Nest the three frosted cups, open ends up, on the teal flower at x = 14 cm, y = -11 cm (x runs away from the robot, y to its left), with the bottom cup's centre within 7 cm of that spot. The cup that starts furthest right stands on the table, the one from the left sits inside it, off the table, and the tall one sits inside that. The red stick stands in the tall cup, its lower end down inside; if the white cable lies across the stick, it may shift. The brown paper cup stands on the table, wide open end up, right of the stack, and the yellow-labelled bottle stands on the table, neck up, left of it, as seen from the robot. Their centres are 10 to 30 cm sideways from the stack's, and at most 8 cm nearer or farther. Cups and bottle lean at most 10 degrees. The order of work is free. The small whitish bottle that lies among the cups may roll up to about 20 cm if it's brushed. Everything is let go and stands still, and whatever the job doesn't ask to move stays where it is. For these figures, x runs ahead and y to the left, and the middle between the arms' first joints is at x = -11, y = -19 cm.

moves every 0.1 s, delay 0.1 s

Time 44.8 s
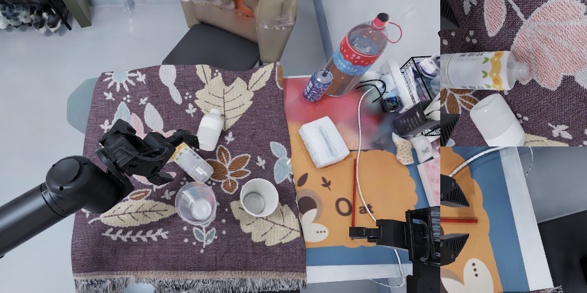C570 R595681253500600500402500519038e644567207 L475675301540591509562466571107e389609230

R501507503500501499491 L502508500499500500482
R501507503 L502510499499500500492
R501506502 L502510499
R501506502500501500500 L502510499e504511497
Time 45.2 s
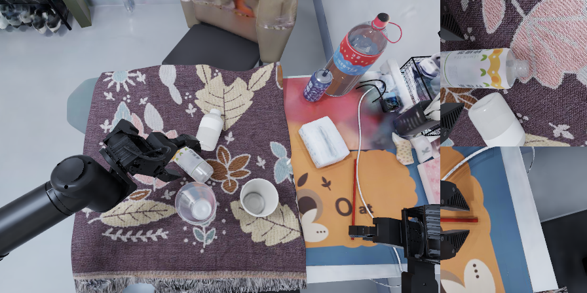C570 R595684254500600500402500520028e644568209 L477677301540591509562466571086e389610231

R500504501 L500507499e503511496
R500504501 L501507498
R501505502 L501508500
R501506502 L502509500
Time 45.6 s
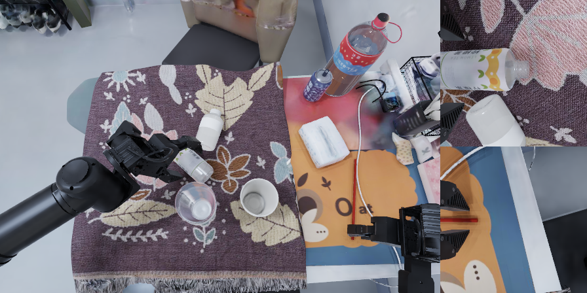C570 R595686255500600500402500521028e644569210 L477680301540591509562466571086e391613230

R501505501 L501509499
R500505501 L502509498
R501505502 L502509498
R501506502 L502510499e505510497
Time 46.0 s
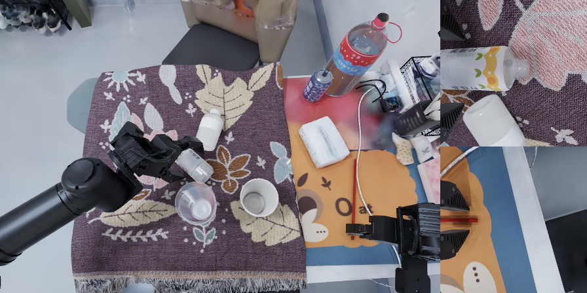C570 R595688255500600500402500521028e645571211 L478682302541591509562466571086e392615231

R501504501 L501508499e504510497
R500503501 L502508499
R501503501 L501508500
R501503501 L502509500
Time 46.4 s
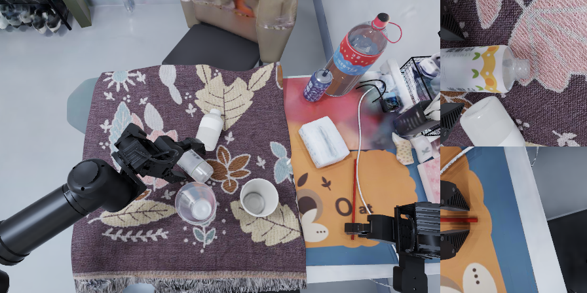C570 R595689256500600500402500521028e645572212 L479684302540591509562466571086e393617231

R501502501 L501508498
R500502501 L500506498
R500503500 L500504498
R500504500 L500503498
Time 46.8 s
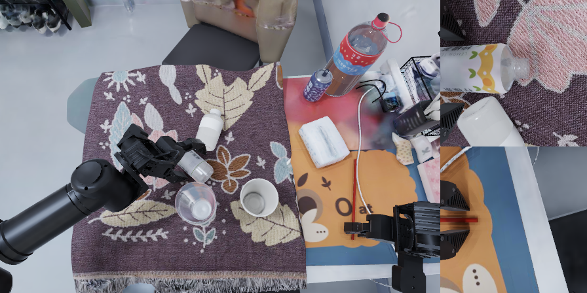C570 R595690256500600500402500521028e645572213 L480686302541591509562466571086e394618231

R501503500 L499503498
R500500500 L500500500
L500500500
R500499500
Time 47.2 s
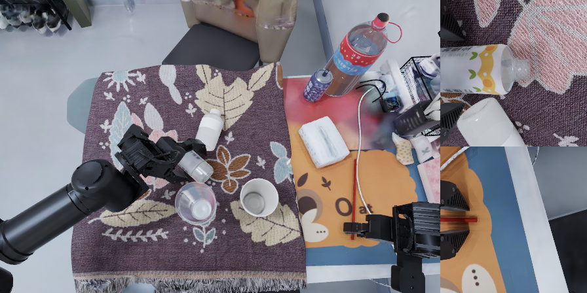C570 R595691256500600500402500520028e645572213 L480686302540591508562466571086e394618231

R500498500
hold
R501499500500500500471 L500500501500500500463
R500499500500500500472 L500500501500500500463
R500499501500500500481 L500500500500500500471
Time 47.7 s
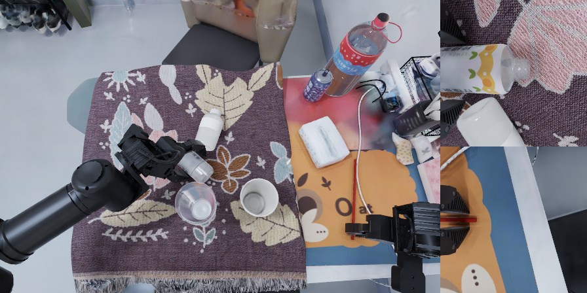C570 R595690256500600500402500521013e645572213 L480686302540591508562466571071e394618231

R500499501500500500494 L500500499500500500488
R500499501500500500494 L500500499500500500488
R500500501500500500494 L500500499500500500488
R501490500 L497485499
R501480500 L495470499
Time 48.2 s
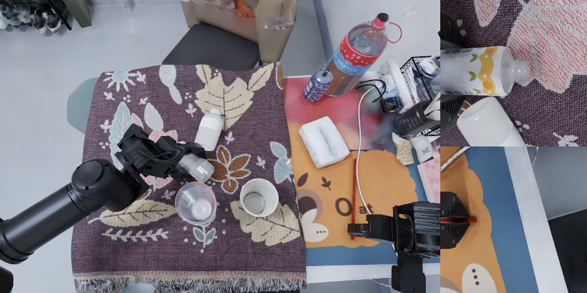C570 R595690256500600500402500521007e645572212 L480685301540591508562467571062e394618231

R500470502 L492453503
R500465502 L491445502
R500478503 L495464504e495494498
R500493503 L499486504e500502498
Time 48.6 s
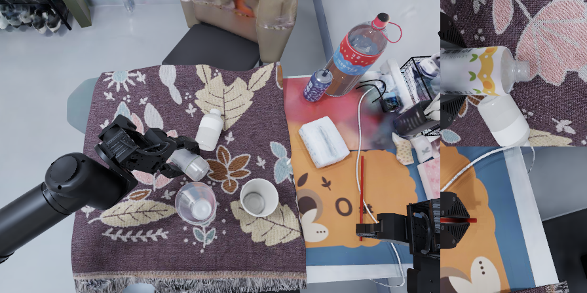C570 R596679256500600499402500521007e644567208 L477669301540591507562467571062e390613230

hold
hold
hold
hold
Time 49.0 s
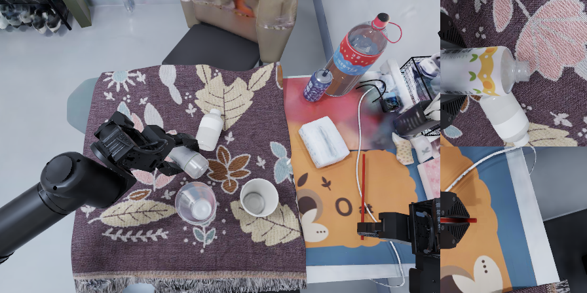C570 R595678256500600500402500521007e644567207 L477667301540591508562466571062e390613230

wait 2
R497492501499501501494 L497496501503502500490
R494483501497502502494 L495492502505503501490
R488477505495503503494 L491494504507503501490
R484474508494504504494 L490497505508505501490
R480474510494504505494 L487502504508505502490
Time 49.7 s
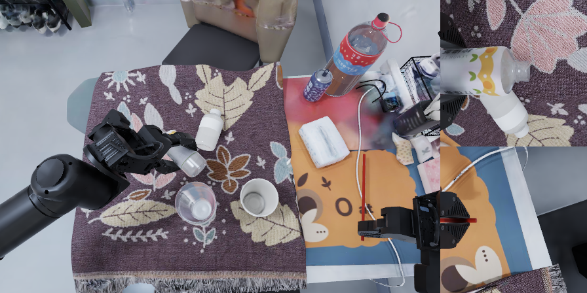C570 R591670256496600493403498525007e644567208 L475665302540591514565461565062e388610228

R479475510494505505494 L487504505509505502490
R478476510493505505494 L487505504508505502490
R478476510493504504494 L487506503508505502490
R477476510494504504494 L487507503508505502490
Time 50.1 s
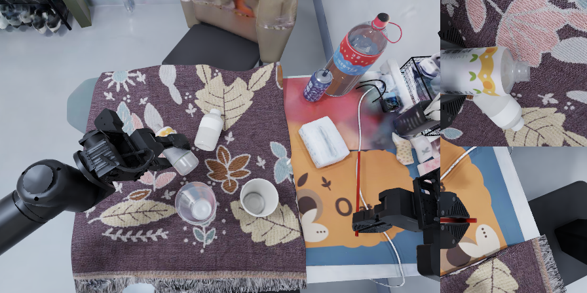C570 R582660258489598482405495532007e644570214 L470666304539589523571455554062e385606223

R476476510494505505494 L488508502508505502490
R476477510494505505494 L488508503508505502490
R476477510493504505494 L488509502508505502490
R476476509493504505494 L487508502508505502490
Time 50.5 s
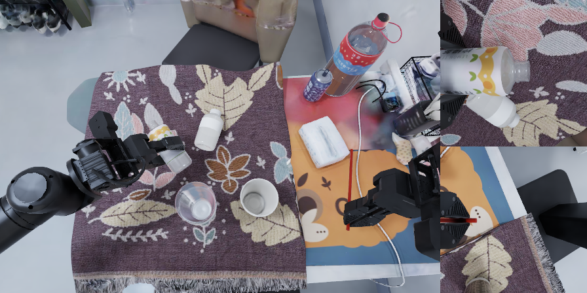C570 R572650261481594473408492539007e644574220 L465668306539587532577451541062e382603219

R476477509494505505494 L487508501507505502490
R476477508494505504494 L487508501507504502490
R476477508493505504494 L487508500508505502490
R475476508493504505494 L488508498508505502490
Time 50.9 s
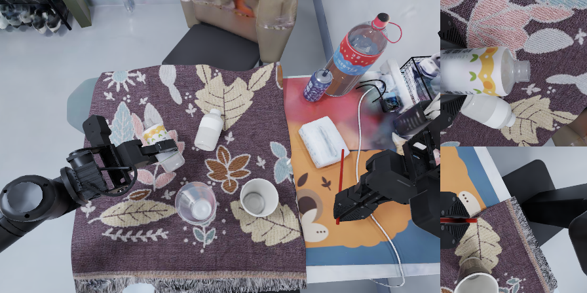C570 R563640264473589465412491546007e643578228 L460670308539583540581448529062e380599215

R475477507493504505494 L487508497508505502490
R474477507494505505494 L488506495508505501490
R474477507494505505494 L488506494507505502490
R475476507493505505494 L488505493507505502490
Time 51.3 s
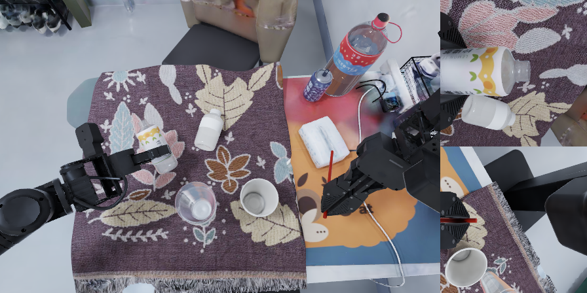C570 R552631266464583457416491553007e641581235 L455672307540578547584448515062e379594210

R475476506493505505494 L489504492508505501490
R474477506493504505494 L489503491508505502490
R474477506493504505494e490510519 L491503489507505502490
R473477506494505505494 L492502489508505501490
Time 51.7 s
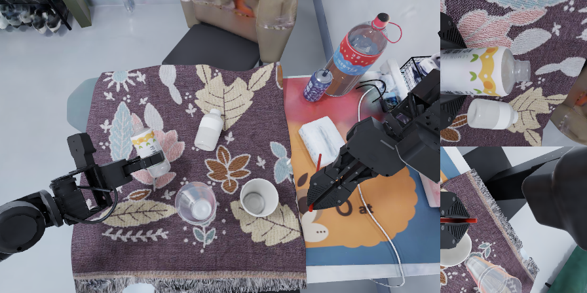C570 R542621267456575451420492560007e637583243 L451672305542573554586449502062e378588206

R473478505493505505494 L492502487508505501490
R474478505493505505494 L493502486507505502490
R473477506493505505494 L494500487508505502490
R473477506493505505494 L494500487508505501490
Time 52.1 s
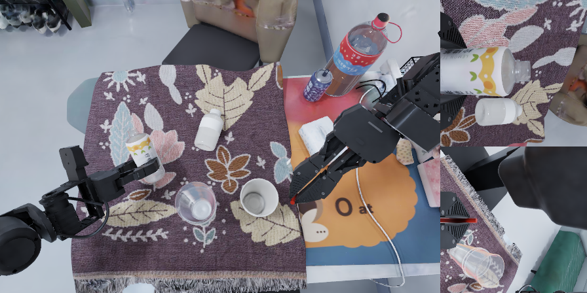C570 R531612269447566447425494566007e633586250 L448671301545567559587452488062e377582202

R473478506493505505494 L493501486507505501490
R474478506493504505494 L493501487507504502490
R473478507493504505494 L492501487508504502490
R472478507493505505494 L493501486508505501490
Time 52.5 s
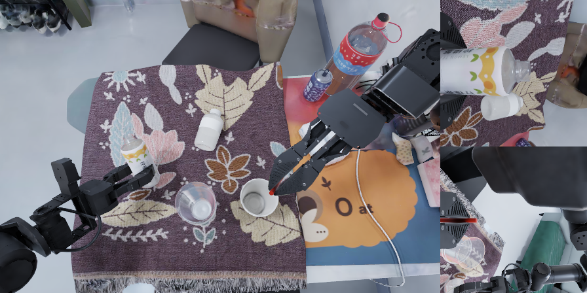C570 R520603271439556444430496572007e628587257 L446670296548560564587457475062e377578200

R473478507493505505494 L491503487508505502490
R473479507493505504494 L491502488508505502490
R472479508493505504494 L491502488507504502490
R472479507493505505494 L490502488507504502490
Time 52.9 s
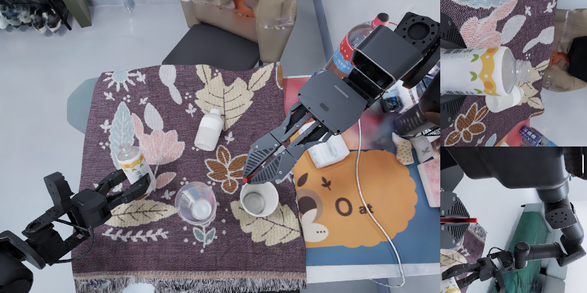C570 R508594273432546443436500577007e622588263 L444669292552552567585463463062e377577199

R473479507493505505494 L490502488508505502490
R473480508493504505494 L489503489508505502490
R472480508493504505494e480508515 L490503489508505501490
R474482507492505505494e481510513 L491503489508505502490
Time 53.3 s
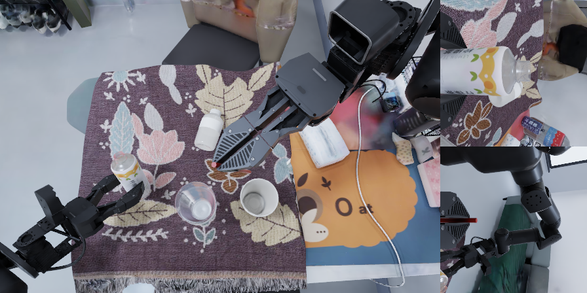C570 R497585275425535444441504581007e616589269 L440669287556545569583471452062e377578199

R476483506492505505494 L490504488508504502490
R480487506492505505494 L490503489508504502490
R482489505492505505494 L490504488508505502490
R486492505492505505494 L490503489508505502490
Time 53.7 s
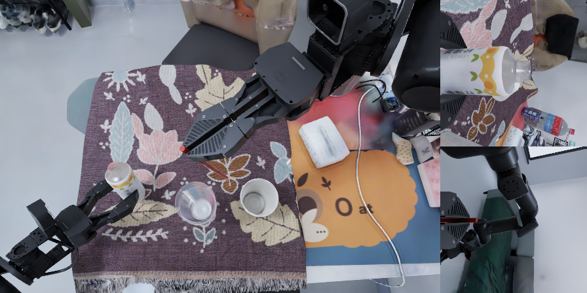C570 R487578277419523446447510584007e610592272 L437669283560537570579480443062e377581199

R488494504492505505494 L490504489508505502490
R490495504492505505494 L491504490508505502490
R491496502492504504494 L492504492508505502490
R493497502492504504494 L493504493509505502490
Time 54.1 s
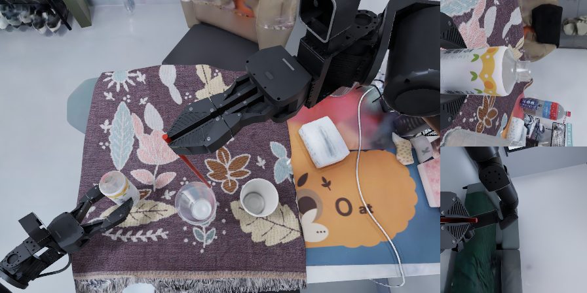C570 R483575279414512450452516586007e609596272 L435669279565530570575490434062e377586199

R494498502492505505494 L494504494509505502490
R494499502494504504494 L494505493507504502490
R494499502495503503494 L494505494505503501490
R493499502497502502494 L496507495
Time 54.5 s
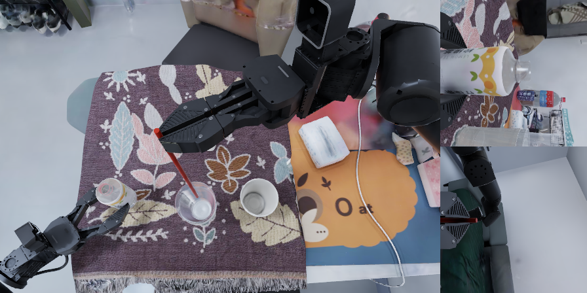C570 R480574280411502455456521587007e609600271 L433670277569523568570500429062e378593200

R493502501 L497507496
R496502501 L498504497
R498502502 L499502499
R499502502
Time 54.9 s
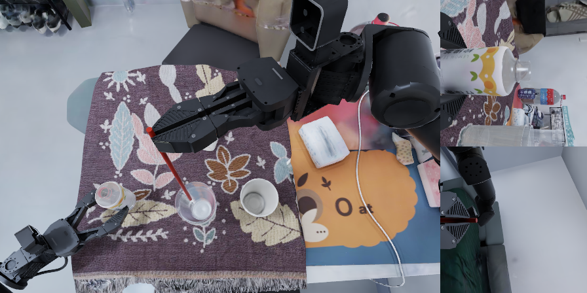C570 R478574279411500455456522587007e608602271 L432672276570523568570501428062e378595200

R499502502
R499502502
R499502502
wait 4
R501509499 L500504499
R501518499 L500508499
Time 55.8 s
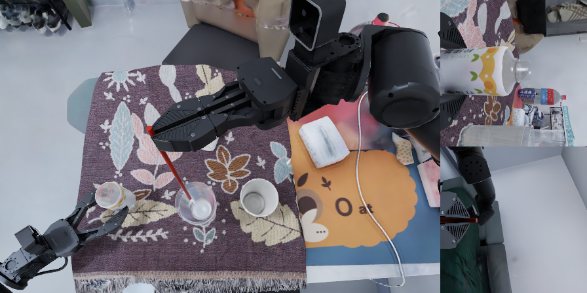C570 R478574280410500456457522587007e608602270 L432672276570523568570501428062e379596200

R502528497 L500510499
R503532496 L499510499
R503535495 L499510499
R502535495 L500510499
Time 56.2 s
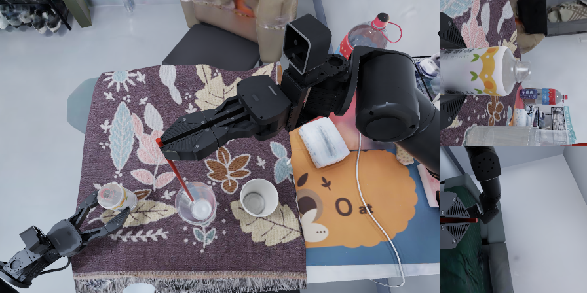C570 R479585280410500456457522588007e610607267 L432675276570523568570501428062e379599201

R502534495 L500506499500500501540
R502534496e501519487 L500502499500500501540
R503534495e500520486 L499501499500500500539
R502533496 L499501500500500500521
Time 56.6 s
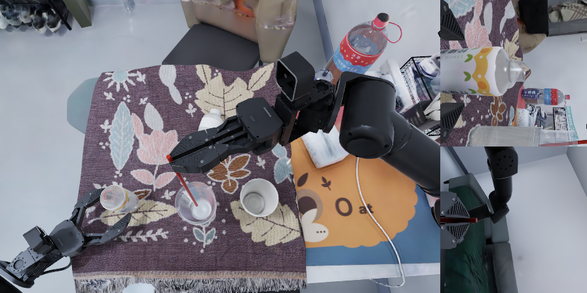C570 R479599278410501456457522588007e611613262 L432677276569523568570501428093e380601201

R502531496 L500501499499500500509
R502530496
R502525497
R502522498
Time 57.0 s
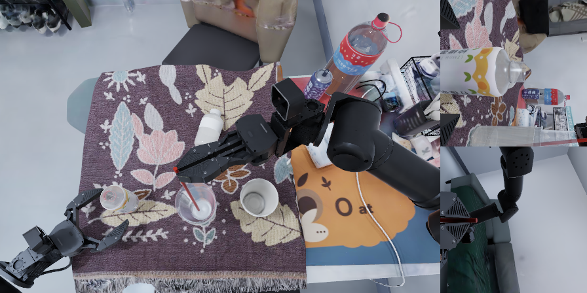C570 R480611277410500456457522588007e611619258 L432677276570523568570501428108e380601201

R501518498
R501515498
R501512498
R501510498
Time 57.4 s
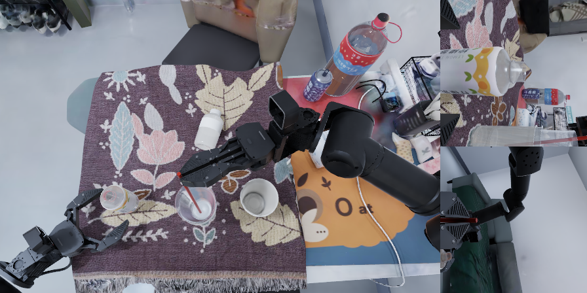C570 R480618277410500456457522588007e611621256 L432678275570523568570501428108e380601201

R501508498
R501507498
R500507499
R500508499
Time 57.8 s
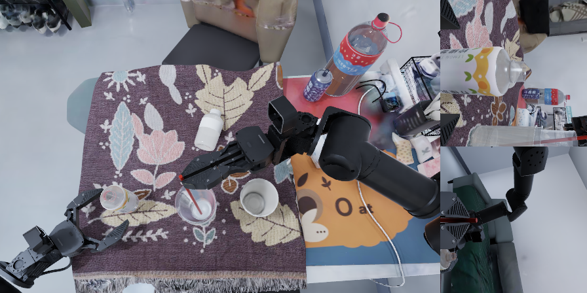C570 R481622276410500456457522588007e611622254 L432678275570523568570501428108e380601201

R501507499
R501507498
R500504499499500500540
R500501499499499500540
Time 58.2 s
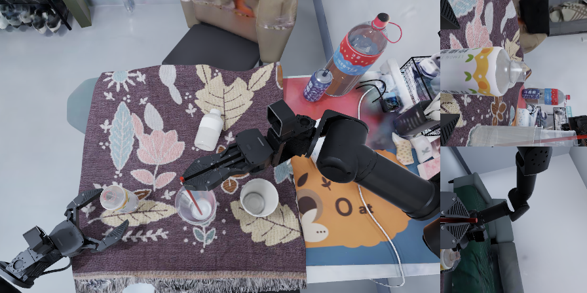C570 R481624276410500456457523587009e611623254 L432678275570523568570501428108e380601201

R500499499500499500540
R500499500500500500540
R501499500500500500532
R501499500500500500521
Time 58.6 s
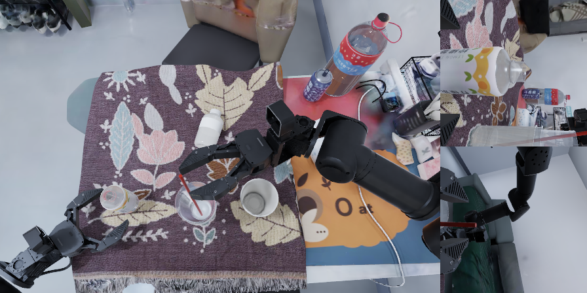C570 R481625276410500456457523587060e611623254 L432678275570523568570501428108e380601201

R500499500500500500509
hold
hold
hold
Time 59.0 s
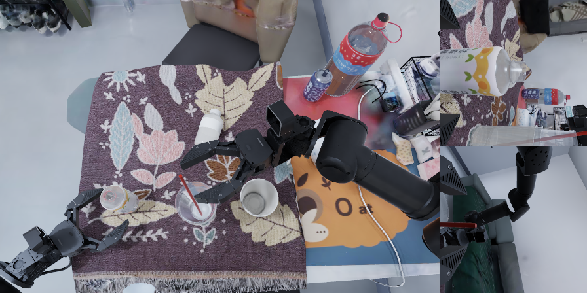C570 R481625276410500456457523587074e611623254 L432678275570523568570501428108e380600201

R507494503500500500533 L495493496
R513489506500500500533 L491487492
R520484511501500500526 L486481487
R524481512501500500511 L484477484
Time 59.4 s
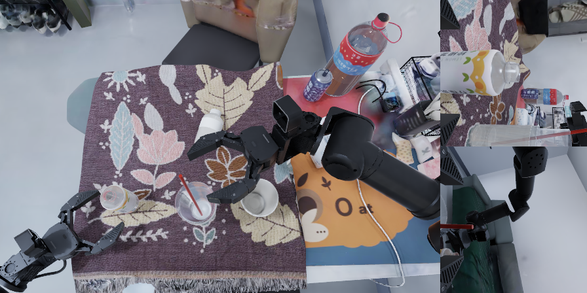C570 R484621277411500455456523587101e613621254 L429674273569523568570501428108e379597200

R526479514 L482475482
R526479513 L483475482
R520483511 L487481486
R515488508 L491487490
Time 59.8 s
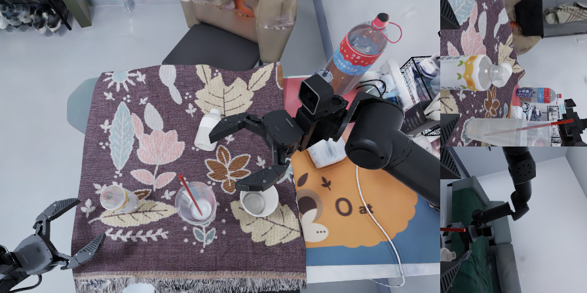C570 R494613282411500455456523587108e619615253 L422664266569523568570501428108e377587198

R508495504 L496493495
R503499503 L499498498
hold
hold
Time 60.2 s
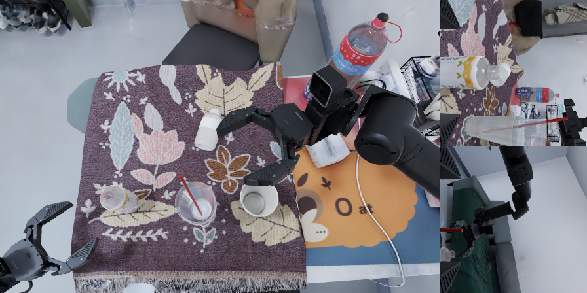C570 R497611283411500455457522587108e620613253 L420662264569524568570501428108e377584198

hold
hold
hold
hold
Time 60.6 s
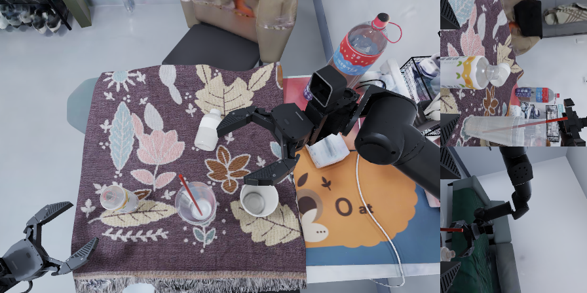C570 R497611284410500455457523587108e620613253 L420661264569523568570501428108e377585198

hold
hold
hold
hold
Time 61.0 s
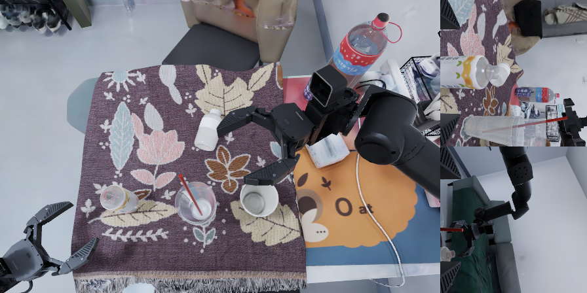C570 R497611284410500455457523587108e620613253 L420661264570523568570501428108e377585198

hold
hold
hold
hold
